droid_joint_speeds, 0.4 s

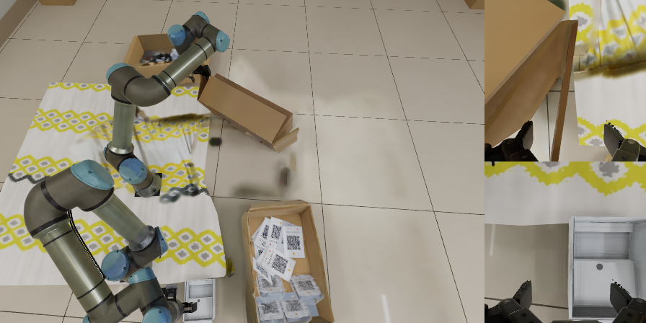R joints 32 -116 139 -113 -90 31, 255 -372 129, 0 0 -100, 100 2 0, 88. L joints 135 -56 49 -275 93 144, 328 707 287, 17 10 -98, -98 15 -15, 79. Camera 513 -247 1218, 2 43 -90, 100 -5 0

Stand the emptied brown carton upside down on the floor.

[0.00, 0.00, 0.00, 0.00, 0.00, 0.00, 0.00, 0.03, -0.07, 0.12, -0.05, -0.04, -0.20, 0.09]
